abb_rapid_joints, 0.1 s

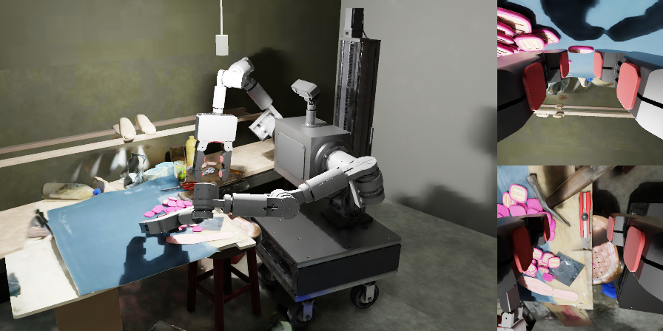R joints 50 83 146 77 138 -79 -40, 453 -216 129, 14 1 -99, -99 -3 -14, 106. L joints -159 -98 107 -29 -71 68 -113, 754 -27 49, 21 -87 -44, 97 24 0, 47. Torso joints 78. Base. Camera 1001 1546 855, -36 -87 -34, -92 38 0
T_ROB_R: MoveAbsJ [50.3,83.4,146.2,76.5,138.2,-78.8,-39.8], vmax, fine, tool0;
T_ROB_R: g_MoveTo 105.8;
T_ROB_L: MoveAbsJ [-158.7,-98.0,106.6,-28.5,-71.2,67.9,-112.6], vmax, fine, tool0;
T_ROB_L: g_MoveTo 47.5;
Set_torso [77.9];
Set_base [0.0,0.0,0.0];

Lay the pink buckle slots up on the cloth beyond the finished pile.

T_ROB_R: g_MoveTo 105.6;
T_ROB_L: MoveAbsJ [-160.1,-98.1,108.3,-25.1,-74.5,66.7,-110.5], vmax, fine, tool0;
T_ROB_L: g_MoveTo 46.6;
Set_base [-0.1,0.0,0.0];
